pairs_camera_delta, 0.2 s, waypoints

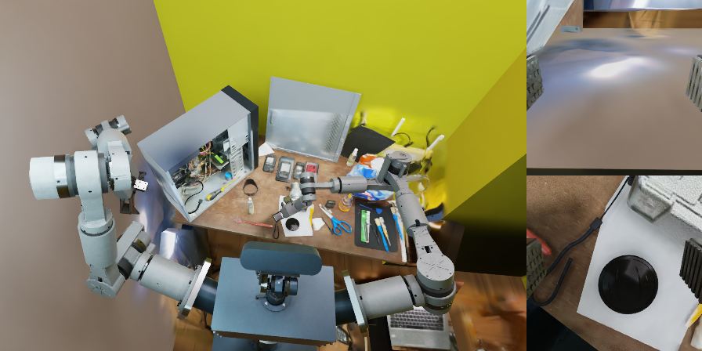R 100 159 1237, -15 26 95, 87 -42 25, 79. L -408 84 960, -1 54 84, -9 84 -54, 81. Camera 1210, 1 -54 -84

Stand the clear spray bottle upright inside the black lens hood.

R: position x=-62 y=-22 z=-5 rotation rx=+10.8 ry=-5.0 rz=+2.3 grip=+1
